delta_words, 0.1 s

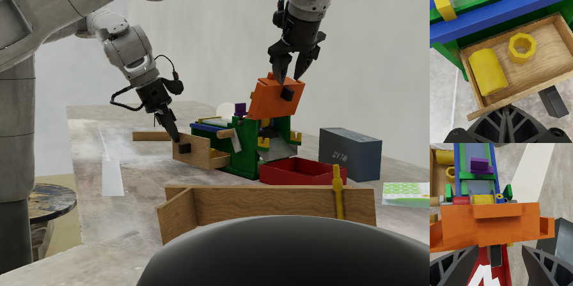R 170 55 1034, -10 83 55, 83 -24 51, 44. L -102 217 1172, 43 90 13, 30 0 -95, 0. Camera 294, 0 19 98, 100 0 0

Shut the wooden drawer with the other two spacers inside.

R right 0 tipaway 0 open 1 L right 12 up 1 away 11 tipright 1
